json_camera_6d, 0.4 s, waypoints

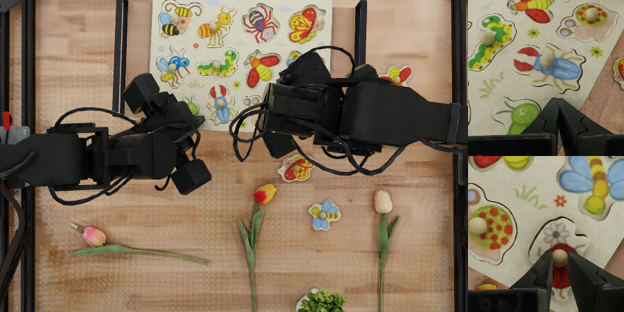R 118 -77 701, -10 -20 97, 88 -47 0, 11. L -59 -56 708, 62 -34 70, 51 86 -3, 0. Camera 871, -1 -1 -100
{"right": {"position": [0.118, -0.077, 0.701], "rotation": [-0.455, -0.861, -0.228, 0.884, -0.467, -0.004], "gripper": 0.011}, "left": {"position": [-0.059, -0.056, 0.708], "rotation": [0.593, -0.379, -0.711, 0.511, 0.859, -0.031], "gripper": 0.000}}

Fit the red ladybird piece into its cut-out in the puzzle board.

{"right": {"position": [0.118, -0.077, 0.705], "rotation": [-0.455, -0.861, -0.230, 0.884, -0.467, -0.002], "gripper": 0.000}, "left": {"position": [-0.059, -0.056, 0.708], "rotation": [0.593, -0.380, -0.710, 0.511, 0.859, -0.033], "gripper": 0.000}}
